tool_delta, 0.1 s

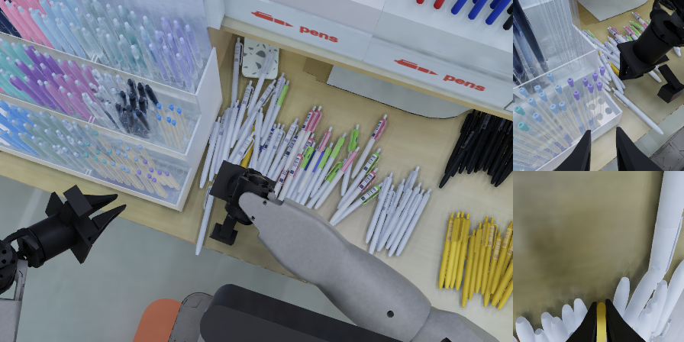R -34 1179 260, -12 93 34, -91 -24 34, 7. L -227 1011 185, 69 50 52, 60 0 -80, 20. Camera 1193, 0 97 23, 100 0 0

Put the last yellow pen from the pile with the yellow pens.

R507499497500500500493 L500500500500500500501
